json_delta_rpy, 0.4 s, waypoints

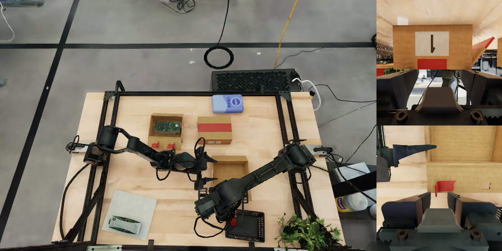R -169 -92 124, 13 -2 -99, 0 -100 2, 23. L -59 -76 73, -3 -93 -37, 100 -3 0, 68. Camera -290 16 1059, 41 2 -91, 1 -100 -2

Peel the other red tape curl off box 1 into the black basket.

{"right": {"position": {"x": 5.9, "y": 2.1, "z": -25.5}, "rotation": {"roll": 0.0, "pitch": 0.0, "yaw": 1.1}, "grip": 0.30}, "left": {"position": {"x": 0.1, "y": 0.1, "z": 0.0}}}
